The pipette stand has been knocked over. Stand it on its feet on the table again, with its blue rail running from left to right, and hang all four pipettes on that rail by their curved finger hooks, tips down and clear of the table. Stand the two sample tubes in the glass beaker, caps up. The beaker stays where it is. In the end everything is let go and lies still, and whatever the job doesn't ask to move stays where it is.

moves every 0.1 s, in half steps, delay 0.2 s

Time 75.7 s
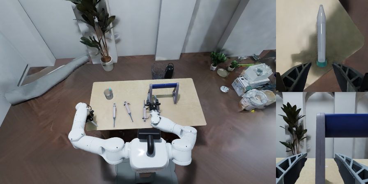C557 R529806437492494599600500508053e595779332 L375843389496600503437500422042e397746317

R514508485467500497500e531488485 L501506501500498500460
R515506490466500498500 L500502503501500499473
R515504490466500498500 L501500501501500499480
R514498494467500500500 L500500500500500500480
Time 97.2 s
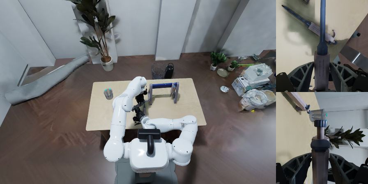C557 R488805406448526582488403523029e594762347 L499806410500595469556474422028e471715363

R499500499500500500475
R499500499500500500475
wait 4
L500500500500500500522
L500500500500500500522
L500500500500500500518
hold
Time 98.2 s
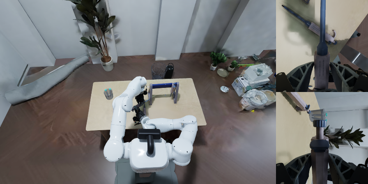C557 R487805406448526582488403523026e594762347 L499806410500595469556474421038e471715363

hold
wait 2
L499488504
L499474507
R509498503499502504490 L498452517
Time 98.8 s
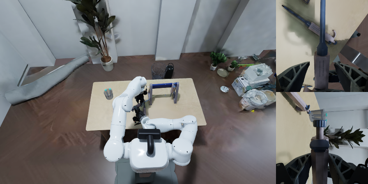C557 R487805406448526582488403523026e594762346 L499806410500595468556474422049e472715363

R516496506497504509490 L498436523
R514496508499504507490 L497448521
R529490513498506517490 L484460518506492503500e511474491
R547484519495510528490 L469458512506486503500e497462489
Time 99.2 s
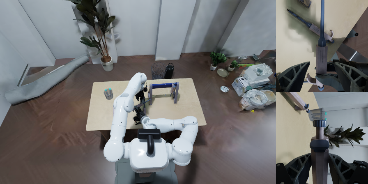C557 R489805407449525582491403524026e596763345 L499796413500595468556474422049e474712362

R565484524494514530490 L447466511509480505500
R563482523493514531490 L442478504510474504500
R565482524493514531490e538520448 L449492496511474502500
R563480526494514533490e531518449 L462498494514474499500
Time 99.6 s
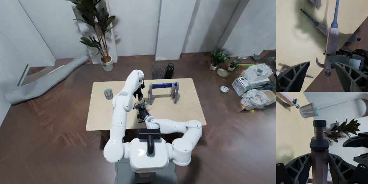C557 R499802411450519585512405528026e602766337 L492789415502597474565479427049e472704360

R566480526493516534490 L477510492516474501500
R565482524493516531490 L484518494519474504500
R565480524494514533490 L505528488520476502500
R565480524494514533490 L518534489521478501500e543462471
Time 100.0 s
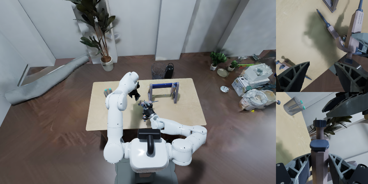C557 R512799416456512589537412531026e609768328 L486790416505599487579488440049e465694356

R566480526494514530490 L525540491521478501500e565470473
R563480526496514531490 L521544495521478506500
R565480524494516533490 L524546492519478506500
R565482524493514531490 L529548489516478504500
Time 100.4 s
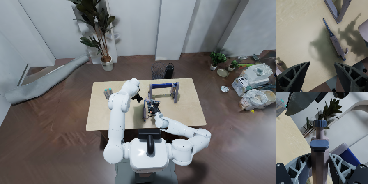C557 R524795420462507592560426530026e613768322 L492798416507600506588496454049e471687351

R566480526494514530490 L528544490510480501500e493512510
R568478527496516531490e510502474 L525540491506484503500e454520526
R566480526496514531490e509502476 L532536489501484496500
R567482524494514533490 L531534488498486496500
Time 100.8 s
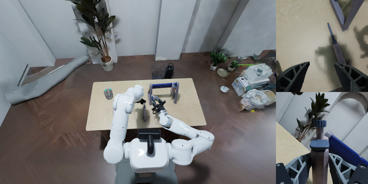C557 R537791425470504595578444527026e617766318 L496806416501598518595505468049e476688350

R567482524493514531490 L528534490498486496500
R565480524494514530490 L532536492497486494500
R565480524496514531490 L534540490494484495500e448576536
R558482523495514528490 L532538492494484495500e457578531
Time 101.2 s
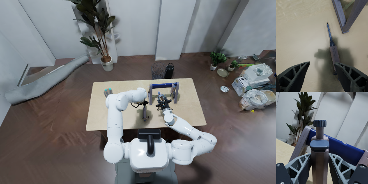C557 R550788430479503598592466520026e619766314 L501812415500598520597505478049e464696357

R540486515498508517490 L524528492494490495500
R532486513498506514490 L521526495496490496500
R534490513496508516490 L518526498496488499500
R530488512499506513490 L520526494494490497500e488554513
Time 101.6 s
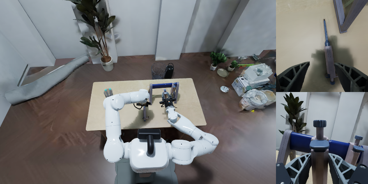C557 R560785434486504599598484514026e620764313 L506818414500599517599502487049e458708362

R524492509499504510490 L517522494494490497500e488548510
R522492509499504510490 L513520495496492496500
R513494507 L508512497
R512494505500502503490 L504510498499496499500
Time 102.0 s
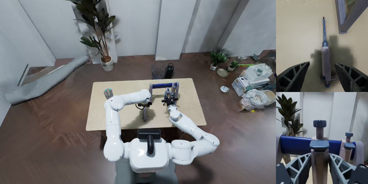C557 R565784436490505599599493511026e621764312 L509822414499599515600501494049e456716364

R513494504499504504490 L507510498499494499500e485542505
R517492505499504507490e498506493 L510514495e482552505
R516494506499504507490e498506493 L514516494496494496500
R512496505500502506490 L507514495496494499500
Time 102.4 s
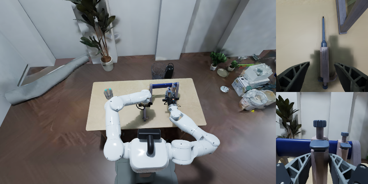C557 R568783437492505600600497509026e621763312 L511823414499599514600501497049e456721365

R506496503 L504506498e496524502
R504496501 L503504497e492520500
L501504496
L499504499
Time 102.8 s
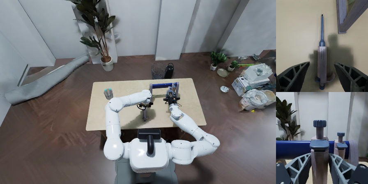C557 R569783437492505600600500508026e621764311 L512825414500599513600500500049e455726365

hold
hold
hold
hold
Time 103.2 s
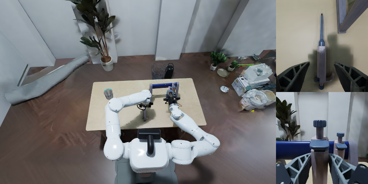C557 R569783437493505600600500507026e621764311 L512825414500599512600500500049e454727365

hold
R499500510 L499508501
R498500517 L499516501
R494498538 L500536503
R494498554500502500490 L502552504e497566497
R492496561 L500560503e498578496
R491498563 L504566496
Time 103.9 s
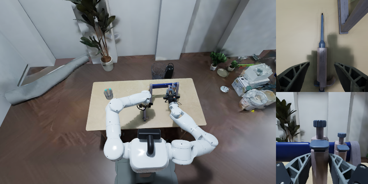C557 R569783443493506600600500507026e619766314 L512830415500599513600501500049e455730365

R495514541 L501556501
R498528520 L503548503
R497530506 L501536501e508536494
R496524502 L501526499e503532494
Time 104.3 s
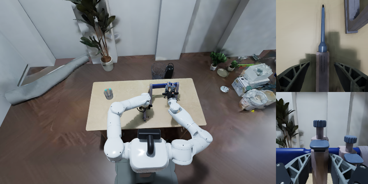C557 R569785452494505600600500506026e613769321 L512841416500599513600500500049e456742364

R494514500499500499514 L506514497499500499460
R494510500499500499513 L501504499500500500460
R496504499500500500510 L504500498500500500465
R496504499 L504500498500500500472
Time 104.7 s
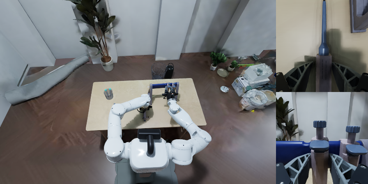C557 R569788453494505600600500506032e612771321 L511845416500599512600500500032e457746363

R496502499 L504500498501500499472
R496502499 L503500500501500499472
R497502489 L501484499
R499502480 L500468500
